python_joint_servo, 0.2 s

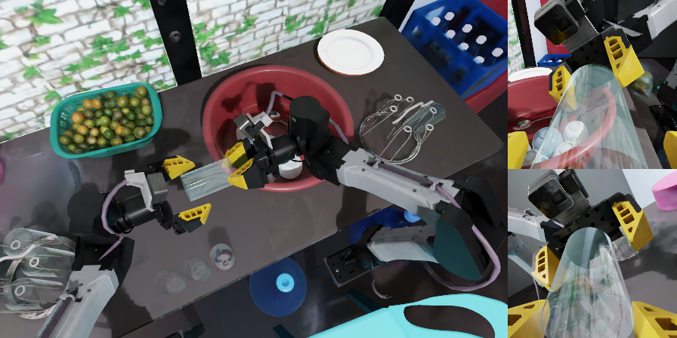R joints 20 78 49 19 -69 22, 269 -47 289, 2 100 -6, 85 -4 -53, 55. L joints -23 82 46 36 67 -1, 268 28 285, 1 -100 -1, -100 -1 2, 93. Camera 41 4 808, 37 -17 -91, -41 -91 0
right.servo_j([0.347, 1.369, 0.853, 0.329, -1.196, 0.380])
right.gripper.move(0.055)
left.servo_j([-0.407, 1.436, 0.798, 0.632, 1.162, -0.020])
left.gripper.move(0.093)

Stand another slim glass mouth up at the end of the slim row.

right.servo_j([0.345, 1.362, 0.850, 0.334, -1.198, 0.381])
right.gripper.move(0.044)
left.servo_j([-0.408, 1.431, 0.798, 0.632, 1.161, -0.019])
left.gripper.move(0.094)
